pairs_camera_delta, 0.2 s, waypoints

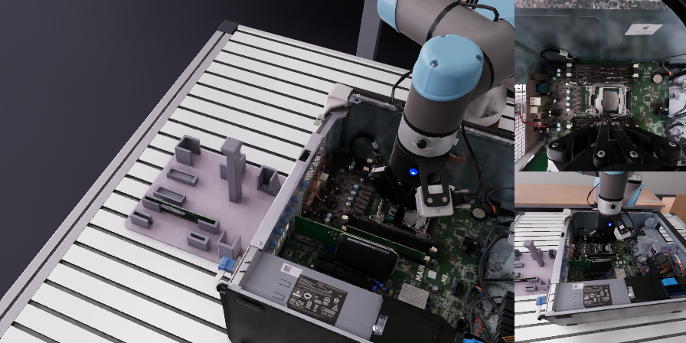R 231 67 934, 0 64 77, 91 32 -27, 0. Camera 828, 0 -64 -77

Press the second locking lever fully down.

position x=-5 y=+4 z=+8 rotation rx=+0.0 ry=+0.2 rz=+0.1 grip=-1
